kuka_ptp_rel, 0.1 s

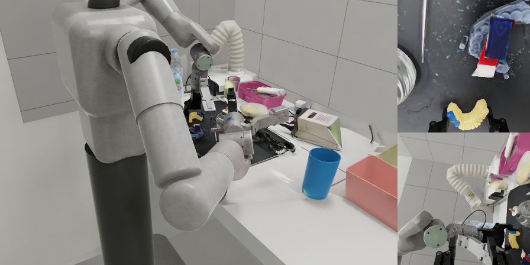R joints -13 52 -26 -119 114 14 17, 353 -55 193, 56 83 4, 17 -6 -98, 45. L joints -106 28 135 -104 -34 51 -47, 369 200 30, 5 25 -97, -97 23 1, 52. Camera -266 -888 638, 45 75 -48, 86 -51 0

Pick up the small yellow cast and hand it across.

R: GRIP(46.1)
L: PTP_REL {A1 -1.67, A2 1.47, A3 -1.54, A4 -0.39, A5 -1.08, A6 -2.96, A7 -1.41}
L: GRIP(11.5)
